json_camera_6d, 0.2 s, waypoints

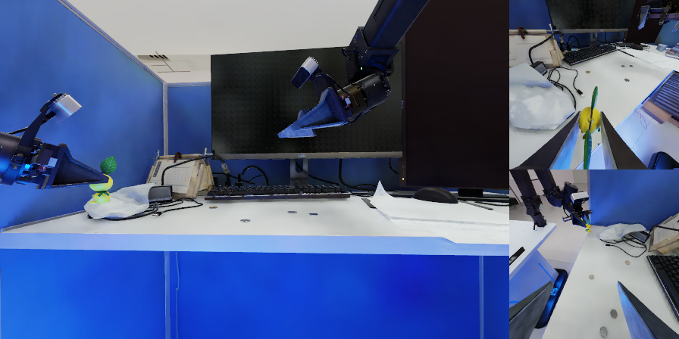R 68 -70 427, -89 44 -11, -12 0 99, 87. L -245 14 366, 64 28 72, 75 -2 -66, 25. Camera 94, -1 -100 0
{"right": {"position": [0.068, -0.070, 0.427], "rotation": [-0.440, -0.897, -0.051, -0.124, 0.004, 0.992], "gripper": 0.087}, "left": {"position": [-0.245, 0.014, 0.366], "rotation": [0.171, -0.959, 0.226, 0.752, -0.021, -0.659], "gripper": 0.025}}

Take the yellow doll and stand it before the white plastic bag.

{"right": {"position": [0.065, -0.070, 0.425], "rotation": [-0.441, -0.896, -0.045, -0.124, 0.011, 0.992], "gripper": 0.088}, "left": {"position": [-0.250, 0.027, 0.367], "rotation": [0.173, -0.958, 0.228, 0.768, -0.014, -0.641], "gripper": 0.000}}
